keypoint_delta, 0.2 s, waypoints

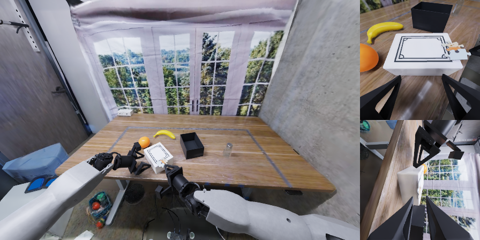R -65 505 374, -61 16 78, -10 -99 13, 28. L -196 529 440, 66 56 50, 60 -1 -80, 89. Base. Camera 574, 0 51 86, 100 0 0

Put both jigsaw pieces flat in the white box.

R489501506501503500501495501 L500500500497501504503500496 B500500500
